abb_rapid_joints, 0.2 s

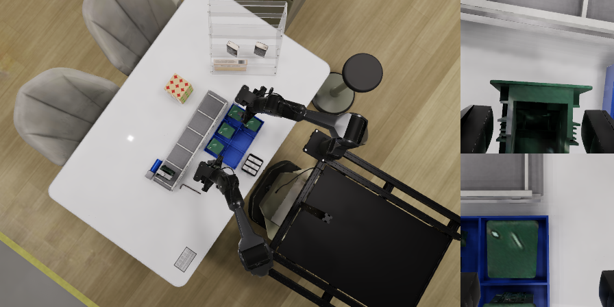R joints 12 97 -80 -7 47 17, 411 -214 161, 44 2 -90, 5 -100 0, 69. L joints -37 114 -81 31 45 -67, 403 96 83, 50 6 -87, 14 -99 1, 50. Camera 326 31 1187, 3 -4 -100, -83 -56 0
T_ROB_R: MoveAbsJ [11.5,97.3,-80.0,-6.6,47.2,16.5], vmax, fine, tool0;
T_ROB_R: g_MoveTo 68.5;
T_ROB_L: MoveAbsJ [-37.1,114.1,-81.4,31.1,45.1,-66.6], vmax, fine, tool0;
T_ROB_L: g_MoveTo 50.4;

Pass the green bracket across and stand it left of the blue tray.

T_ROB_R: MoveAbsJ [11.2,97.4,-79.9,-8.3,45.2,17.0], vmax, fine, tool0;
T_ROB_R: g_MoveTo 69.5;
T_ROB_L: MoveAbsJ [-36.9,113.5,-80.2,36.2,44.5,-67.6], vmax, fine, tool0;
T_ROB_L: g_MoveTo 35.0;
